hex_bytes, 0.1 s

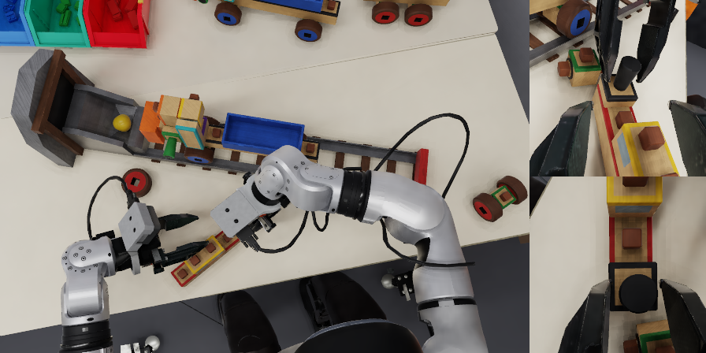R -37 754 104, -39 86 -32, -64 0 77, 29. L -107 719 84, 89 34 31, 42 -31 -85, 43. Camera 822, 0 97 23, 100 0 0

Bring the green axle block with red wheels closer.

8068067A9802806802A2C800800800800800800783
